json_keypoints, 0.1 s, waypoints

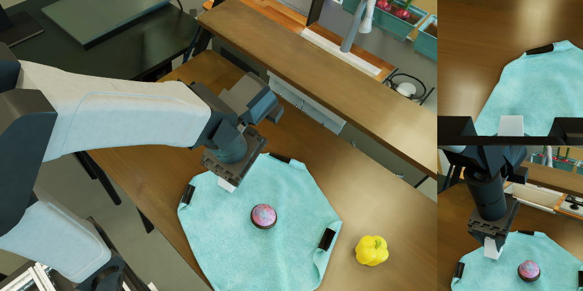R 281 -2 57, 38 8 -92, 20 -98 -1, 29. Camera 68 -212 619, 37 41 -83, 74 -67 0
{"arm": {"points": [235.7, -11.3, 167.5, 275.9, 22.3, 56.8, 285.5, -25.7, 56.6]}}

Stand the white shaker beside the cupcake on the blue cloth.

{"arm": {"points": [234.2, -16.2, 166.8, 281.2, 3.5, 57.7, 285.5, -16.1, 57.9]}}
